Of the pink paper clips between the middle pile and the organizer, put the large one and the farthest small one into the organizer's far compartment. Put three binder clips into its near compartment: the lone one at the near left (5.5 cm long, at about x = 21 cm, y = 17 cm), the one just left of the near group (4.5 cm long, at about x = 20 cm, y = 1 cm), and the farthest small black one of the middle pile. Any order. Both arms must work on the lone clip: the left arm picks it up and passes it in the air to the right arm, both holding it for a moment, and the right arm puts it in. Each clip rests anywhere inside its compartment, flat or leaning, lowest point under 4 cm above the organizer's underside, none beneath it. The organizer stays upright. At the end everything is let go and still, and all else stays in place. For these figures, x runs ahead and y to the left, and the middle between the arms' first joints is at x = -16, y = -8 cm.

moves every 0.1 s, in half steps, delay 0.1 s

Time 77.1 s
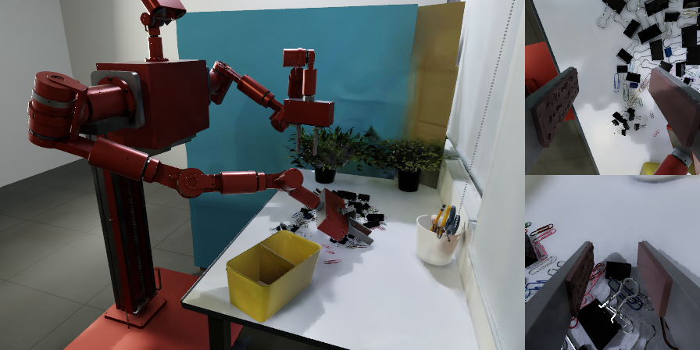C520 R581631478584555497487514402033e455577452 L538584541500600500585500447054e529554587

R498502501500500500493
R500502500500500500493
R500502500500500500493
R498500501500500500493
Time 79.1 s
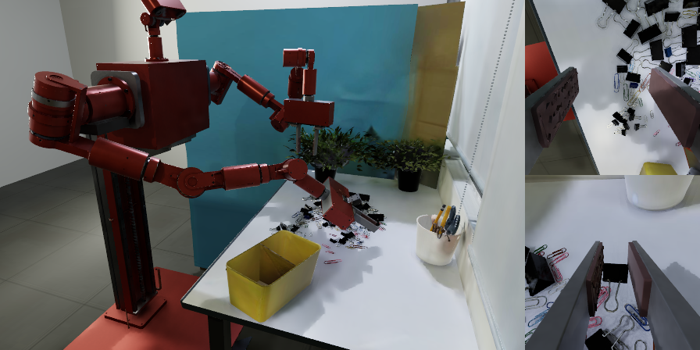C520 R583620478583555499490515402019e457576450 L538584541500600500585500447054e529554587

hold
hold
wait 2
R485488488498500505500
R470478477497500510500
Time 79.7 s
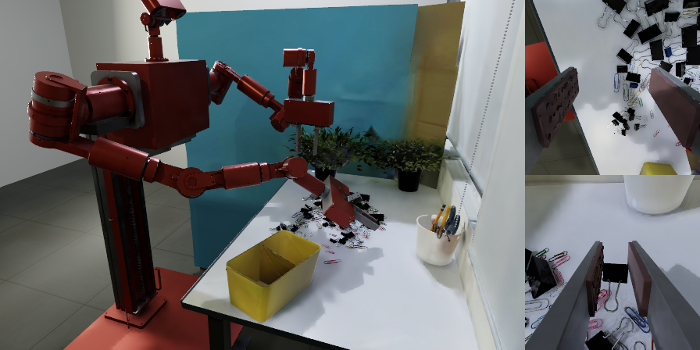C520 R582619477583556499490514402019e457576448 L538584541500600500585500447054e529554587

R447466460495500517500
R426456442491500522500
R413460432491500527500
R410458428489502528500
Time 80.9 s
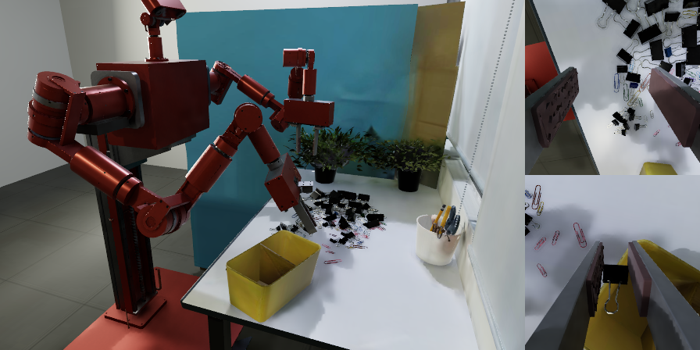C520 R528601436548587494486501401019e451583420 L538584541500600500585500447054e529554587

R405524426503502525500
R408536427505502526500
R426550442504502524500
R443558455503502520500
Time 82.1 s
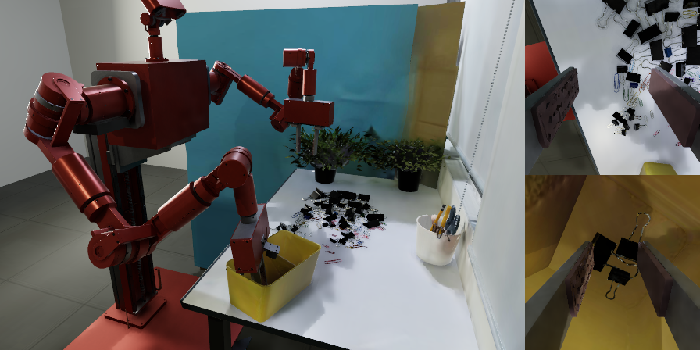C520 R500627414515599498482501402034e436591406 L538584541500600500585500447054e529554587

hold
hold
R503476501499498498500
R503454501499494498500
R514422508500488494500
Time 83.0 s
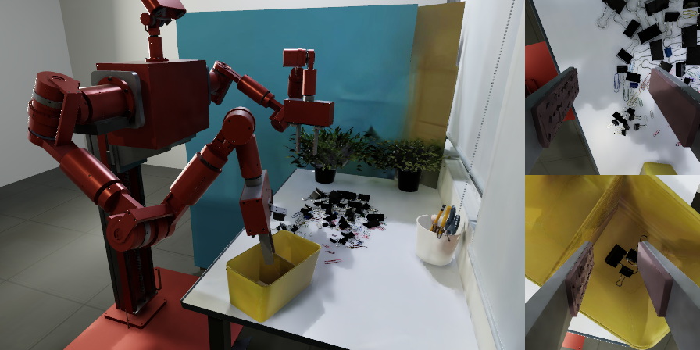C520 R508604420521598500496501400034e450579408 L538584541500600500585500447054e529554587

R594472570499488492500
R597490573500488494500
R600500576500488494500
R592524571500486494495e527478567
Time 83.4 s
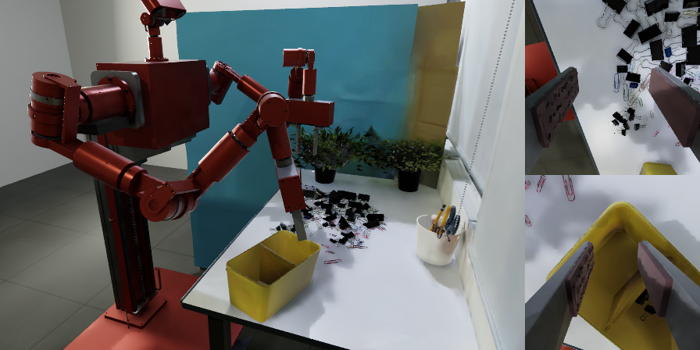C520 R529601436525597502505501400034e459571418 L538584541500600500585500447054e529554587

R583546565501484491495e516492560
R570572558501482491500
R565588551501480491500
R549580540502484493500
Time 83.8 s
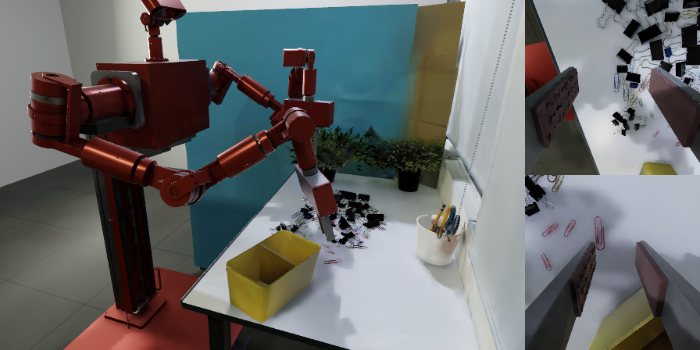C520 R545615448532595506519500402031e462569428 L538584541500600500585500447054e529554587

R535566532502488493500
R518552515501494497500
R506546506
R501524504
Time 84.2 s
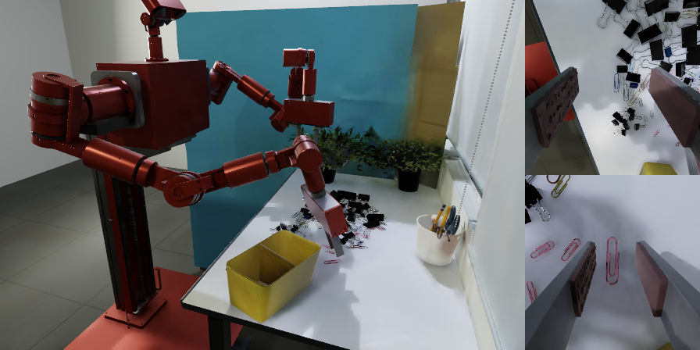C520 R550626452534594509524501403031e461571431 L538584541500600500585500447054e529554587

R498506501
hold
hold
hold
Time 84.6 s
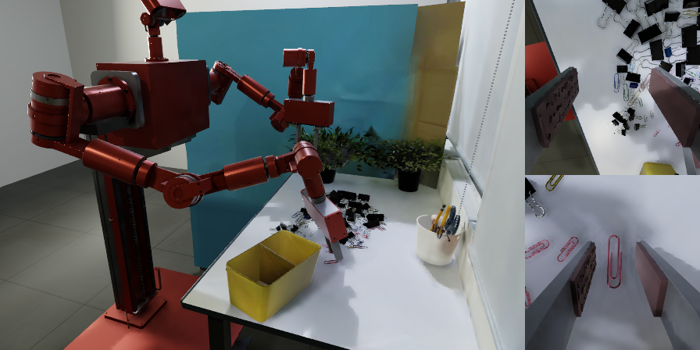C520 R550629452533594509524501403031e460572432 L538584541500600500585500447054e529554587

R501508502
R503516501
R501518502
R501516502
R501512502
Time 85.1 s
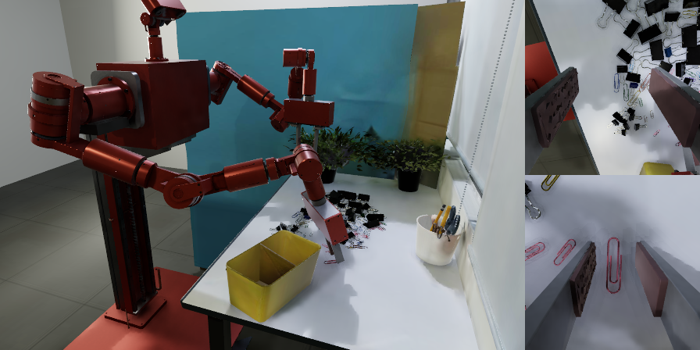C520 R551631452534594509524501403031e460572432 L538584541500600500585500447054e529554587

R500508500
R500510500
R500512500
R499506498500500500495
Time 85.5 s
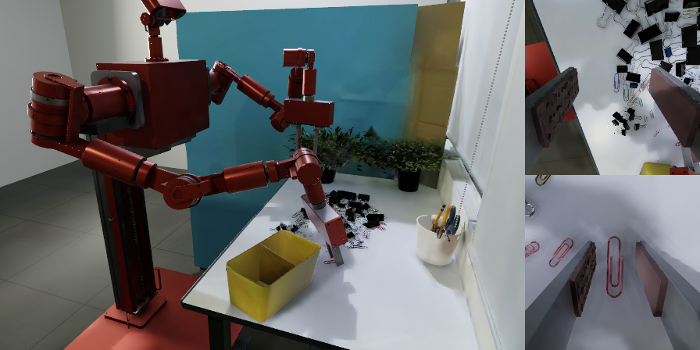C520 R551633452534594509524501403031e460573432 L538584541500600500585500447054e529554587

R500502500499500498495
R500502500499500498493
R500502500500500500493
R501502502500500500493
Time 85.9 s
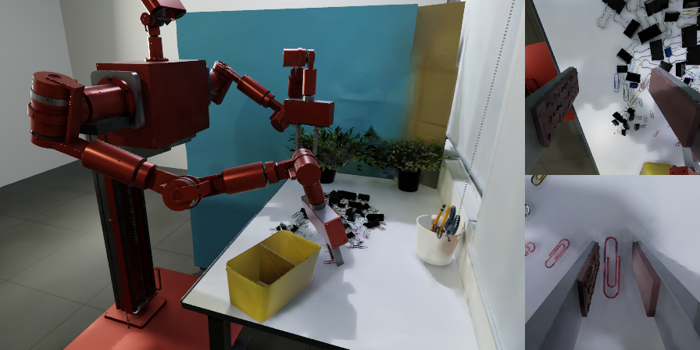C520 R551633452535593508523500403024e460573432 L538584541500600500585500447054e529554587

R498502501500500500493
R498502501501498502493
R500502500501500502493
R500502500500500500493
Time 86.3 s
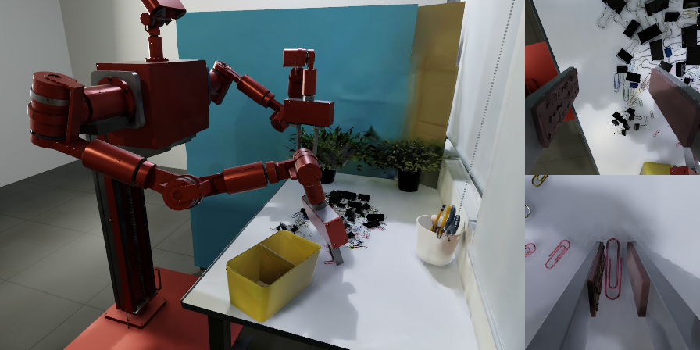C520 R551633452534593509524500403016e460573432 L538584541500600500585500447054e529554587

R498502501500500500494
R492510503501500502495e496508506
R496504501500500500495
R498502501500500500495
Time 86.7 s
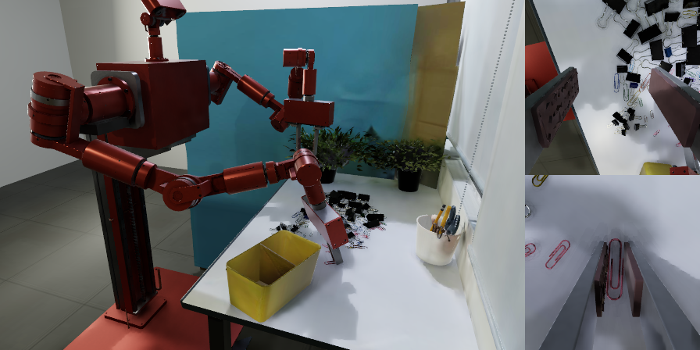C520 R551633452535593509524500403012e460573433 L538584541500600500585500447054e529554587

R498502501500500500507
R498478501
R497454499
R502446499
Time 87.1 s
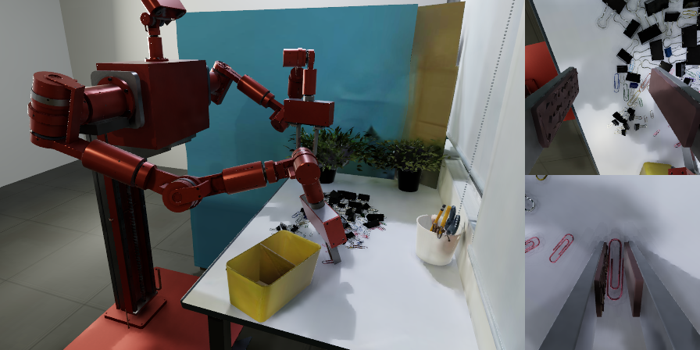C520 R549630453533594509525501403012e460573433 L538584541500600500585500447054e529554587

R503446501
R500472500
R502492499
hold
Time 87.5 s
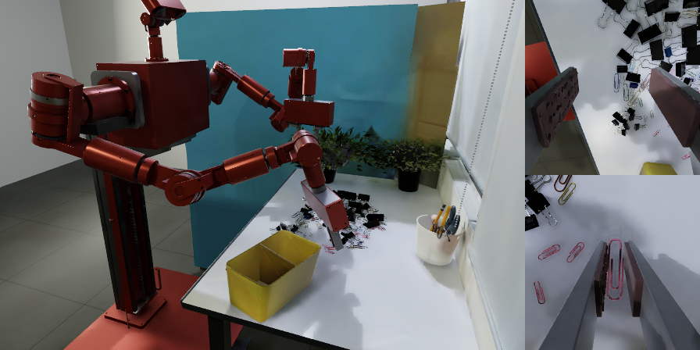C520 R550622452534594509525500403012e461570432 L538584541500600500585500447054e529554587

hold
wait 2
R489484493499500503508
R476466487499500504500
R459440475498502507500
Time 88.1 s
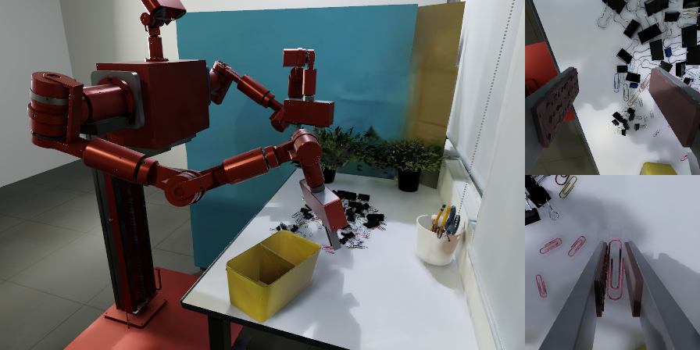C520 R548621452532594509525500403012e462570431 L538584541500600500585500447054e529554587

R445422465497504510500
R434420460497504510500
R427422456498504511500
R424450455499504509500
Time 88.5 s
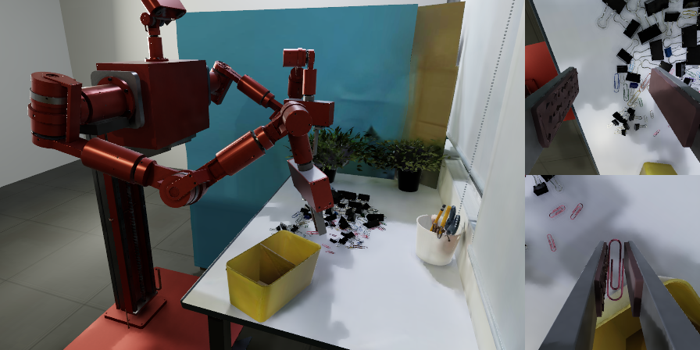C520 R535605444525597506522501403012e462568426 L538584541500600500585500447054e529554587

R427474456
R438508463499502503500e474542486
R450532469e469546496
R465560481500502506500
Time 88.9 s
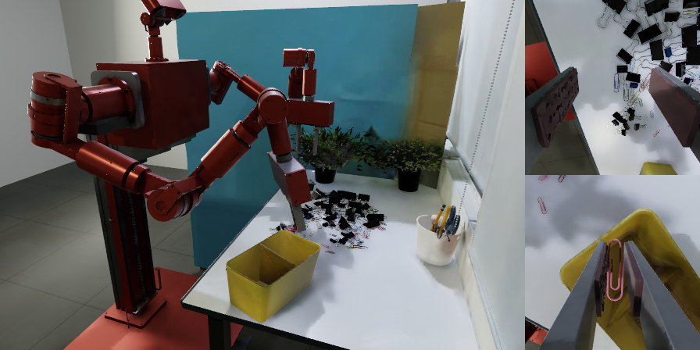C520 R520602436523597505520500402012e457574421 L538584541500600500585500447054e529554587

R474580486499502509500
R484588491497502510500
R491588493497504510500
R495568498500502506500
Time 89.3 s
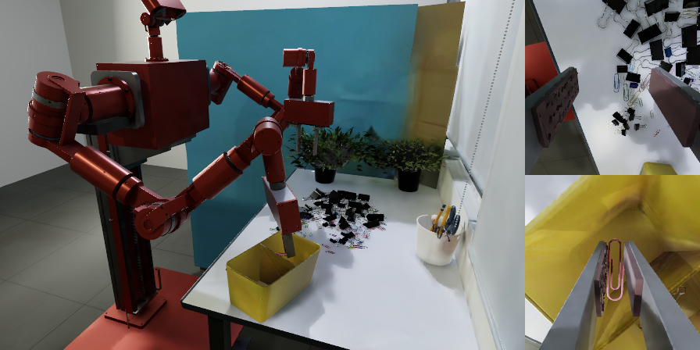C520 R517620433517599504518500402012e451582421 L538584541500600500585500447054e529554587

R498550501499502504500
R500526500499502503516
R500506500500500500516
R500500500500500500506
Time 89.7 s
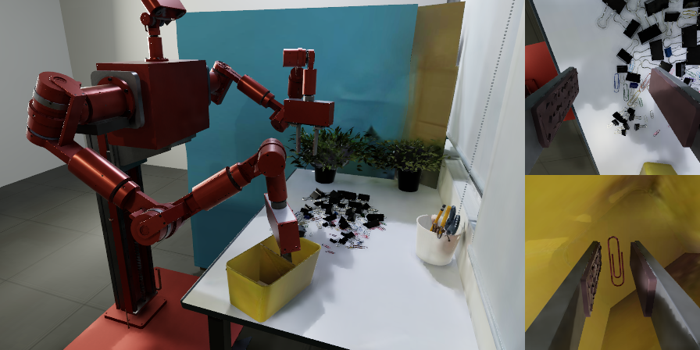C520 R516627433514599503517501402028e449585422 L538584541500600500585500447054e529554587

R499500498
hold
hold
R500474500501504496500
R500450500501510491500
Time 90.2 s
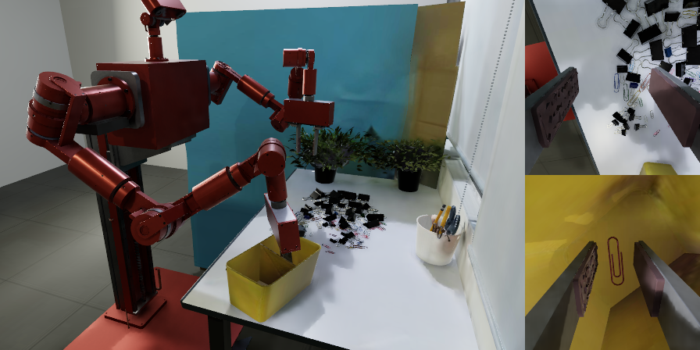C520 R516626433515599503517501401028e449585422 L538584541500600500585500447054e529554587

R502420499502518487500
R502394499502524482500
R515408512499522481500
R530430523500520483500
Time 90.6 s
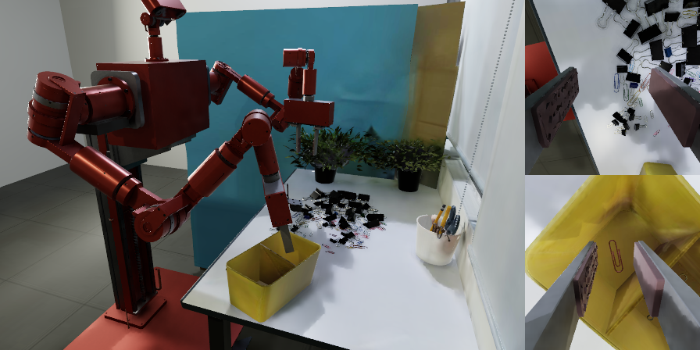C520 R518606434528596501501500400028e453581424 L538584541500600500585500447054e529554587

R554460549499518485500
R575484564500516487500
R582520572496522484500
R584548578494528479500
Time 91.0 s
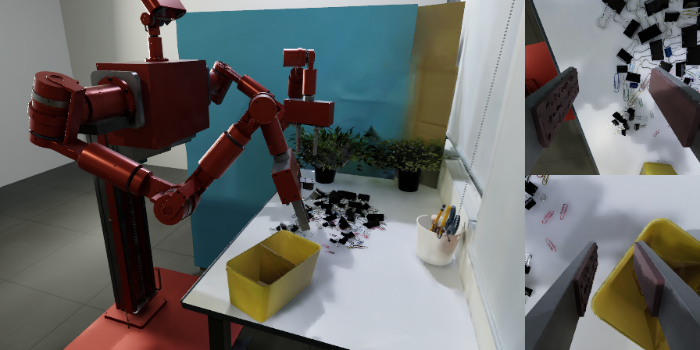C520 R533602446539592494485500401028e456578434 L538584541500600500585500447054e529554587

R577572570492532473496
R570582568492534471500
R550576550492528479500
R538562539494520483500e496500529
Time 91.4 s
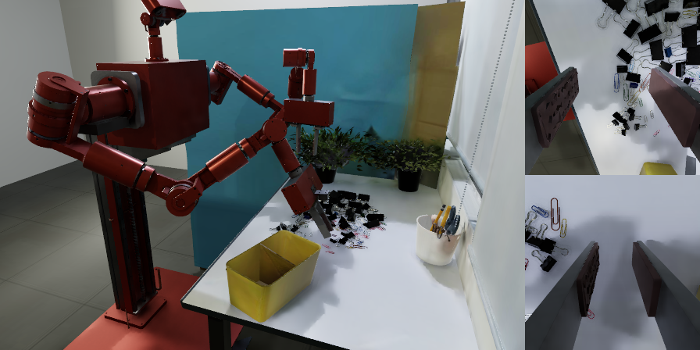C520 R546617458550584480463500407026e453581447 L538584541500600500585500447054e529554587

R520552520497510491500e499500504
R506546506
R503526501
R502506499
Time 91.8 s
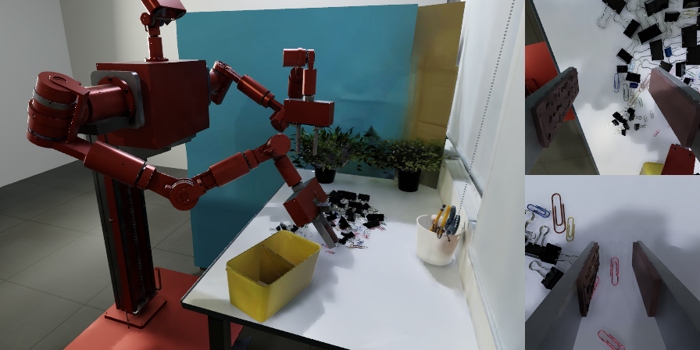C520 R550627462554581475457501410026e452582450 L538584541500600500585500447054e529554587

hold
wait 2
R502508499
R504516501
R504516501
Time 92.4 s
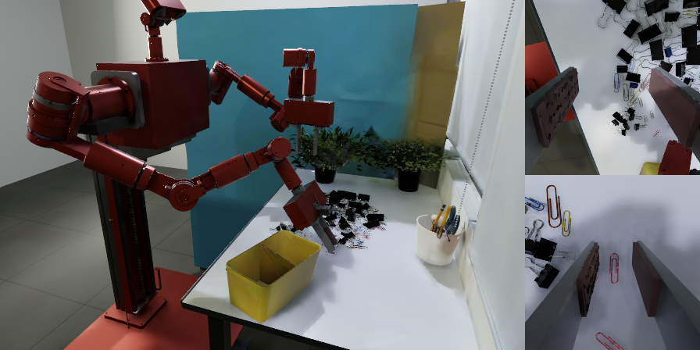C520 R550629462553581475457501410026e452582450 L538584541500600500585500447054e529554587

R504514499
R502512499
R500508500e507496489
R500508500e506496487
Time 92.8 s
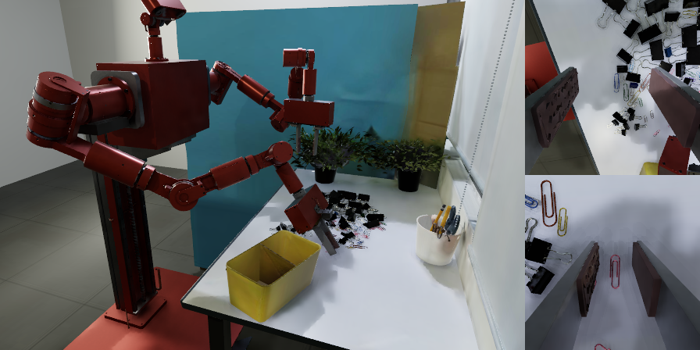C520 R551632462554581475457501410026e452582450 L538584541500600500585500447054e529554587

R499510498
R500506500500500500495
R500502500500500500495
R500502500500500500493
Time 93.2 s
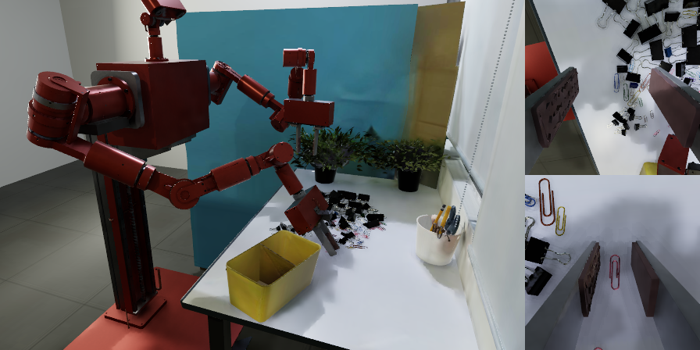C520 R551632462554580475457500410023e452582448 L538584541500600500585500447054e529554587

R500502500500500500493
R501502502500500500493
R501502502500500500493
R500502500501500502493
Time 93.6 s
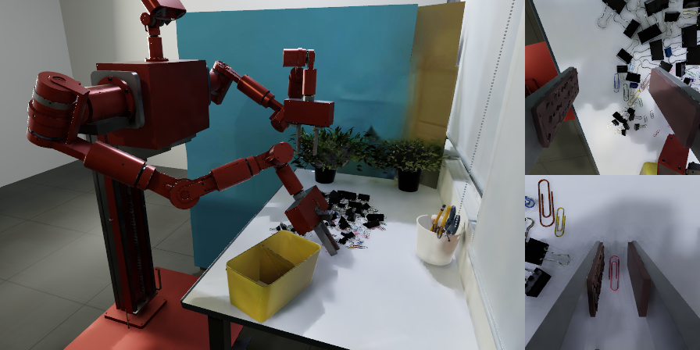C520 R552632462554580474457500410017e453582448 L538584541500600500585500447054e529554587

R498502501501500502494
R498500501500500500495
R500502500500500500495
R500502500500500500495
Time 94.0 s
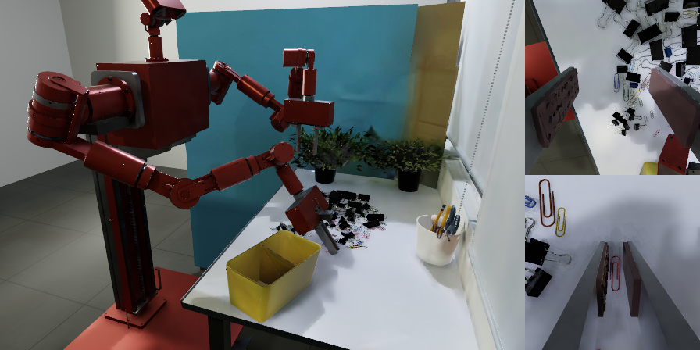C520 R552632462554580475457500410009e453582448 L538584541500600500585500447054e529554587

R498500501500500500495
R498502501500500500495
R500502500500500500495
R500500500500500500495
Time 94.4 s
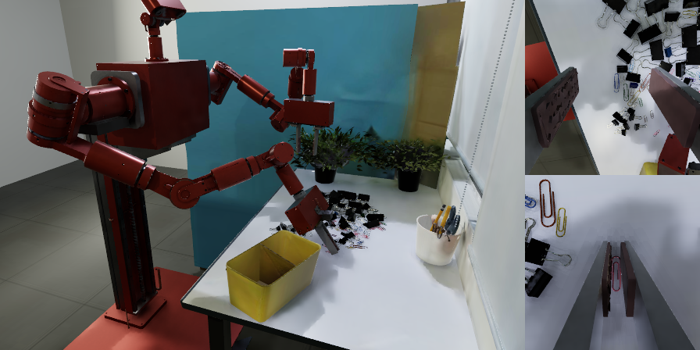C520 R552632462554580474457500410007e453582448 L538584541500600500585500447054e529554587

R498478501500500500507
R498454501
R500446500
R502448499
R502470499
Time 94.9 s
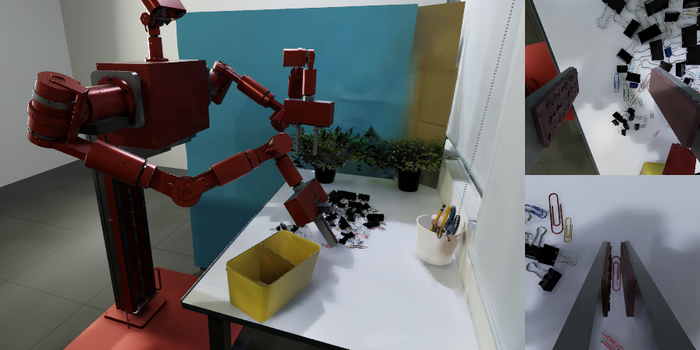C520 R551624462553581475456500410007e454580448 L538584541500600500585500447054e529554587

R500492500e507494491
hold
hold
hold
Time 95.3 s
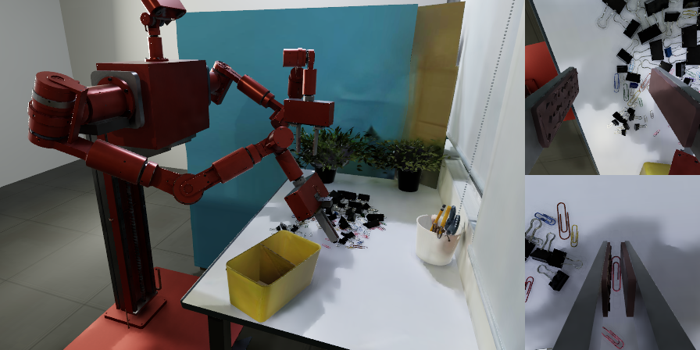C520 R551622462553581475457500410007e455579447 L538584541500600500585500447054e529554587

hold
R492482490503504503508
R484464480505506507500
R470444464507508514500
R458426449511512519500
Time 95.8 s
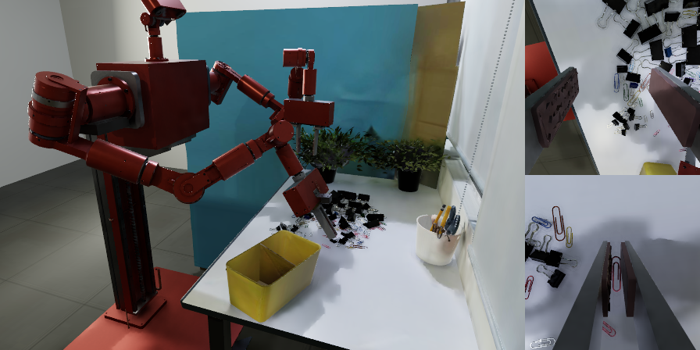C520 R548617459549584475454501411007e457577445 L538584541500600500585500447054e529554587

R444430433511512517500
R436438423510510516500
R431466416507510512500
R425488412506508511500
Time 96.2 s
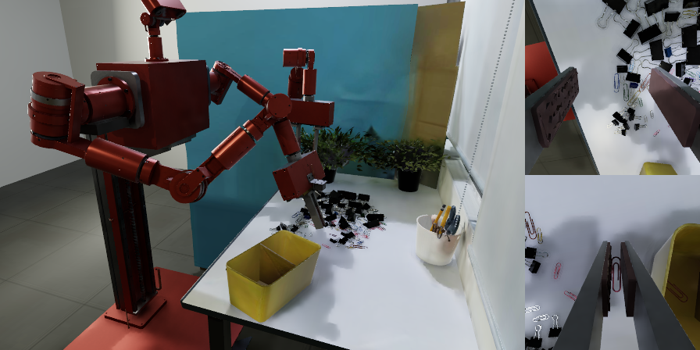C520 R536603445536591478447501415007e460573436 L538584541500600500585500447054e529554587

R438512429506508511500
R452530443506508511500
R468554465508508510500
R482572479510508511500
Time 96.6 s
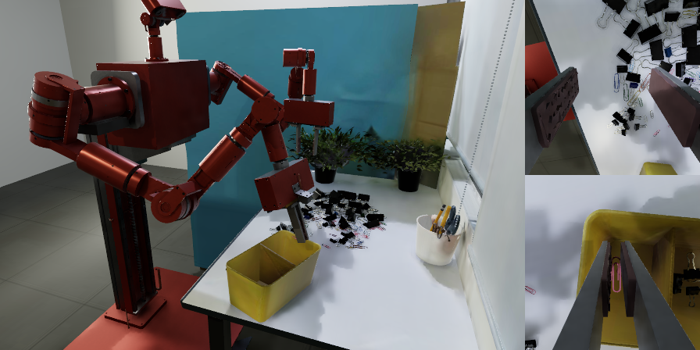C520 R523608430527594481441501419007e456578426 L538584541500600500585500447054e529554587

R490582491509508512500
R497586497509508512500
R500568500507506508500
R500550500505506507500
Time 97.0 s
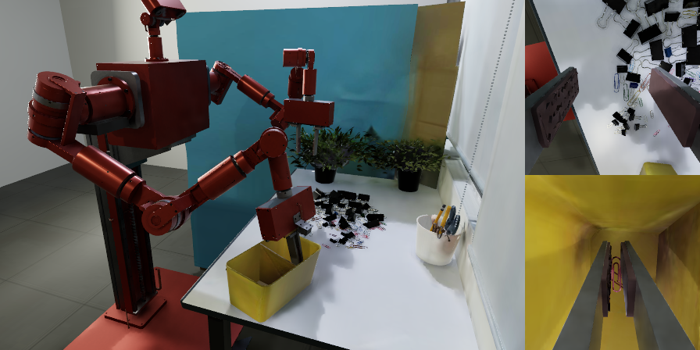C520 R522625429519597486437501422007e452583425 L538584541500600500585500447054e529554587

R498524501501502504516
R500504500500500500516
R500500500500500500506
hold
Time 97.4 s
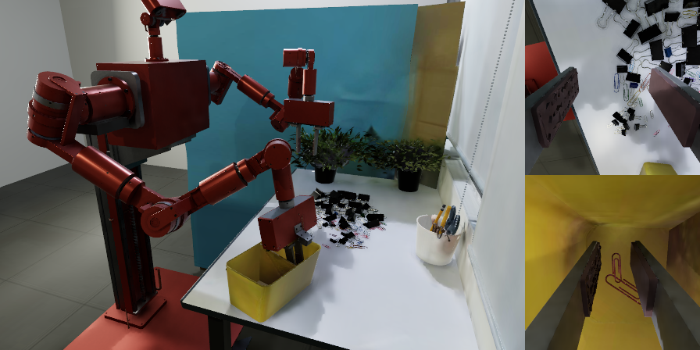C520 R522628429517598487436501423023e451583426 L538584541500600500585500447054e529554587

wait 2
R497478499497500497500
R495456498496500495500
R488424491492500490500
R482396485488500485500
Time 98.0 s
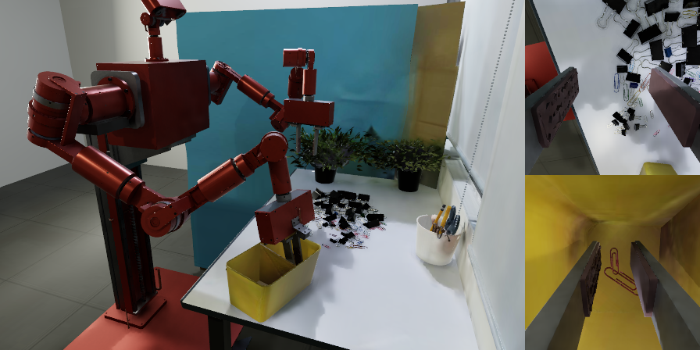C520 R521622429519597485436501423023e452583425 L538584541500600500585500447054e529554587

R476392481488500485538
R474394480488500485538
R479424484490500489522
R487446488493502492500
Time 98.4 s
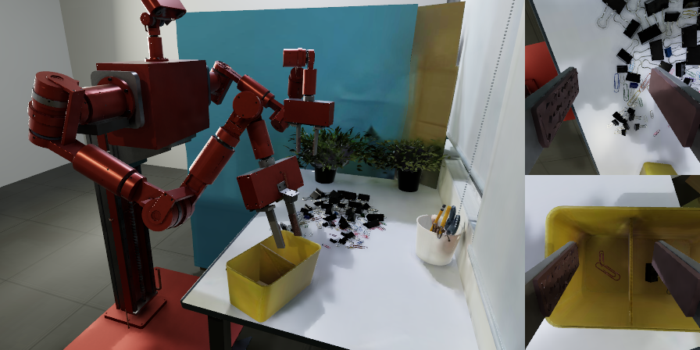C520 R516598425531592476436501423061e455578422 L538584541500600500585500447054e529554587

R495474493e505494509
R497494499e500502511
hold
hold
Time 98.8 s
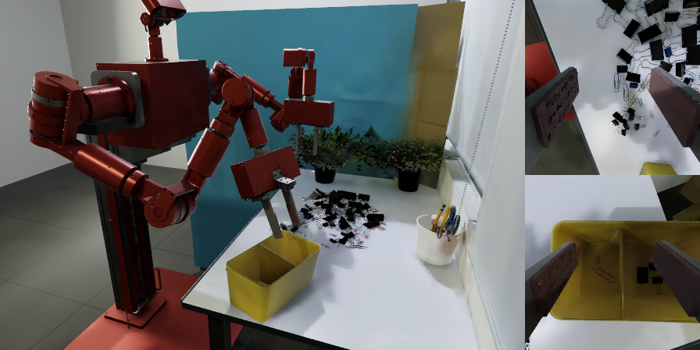C520 R515594423532591474436501424061e456577422 L538584541500600500585500447054e529554587

hold
hold
hold
hold
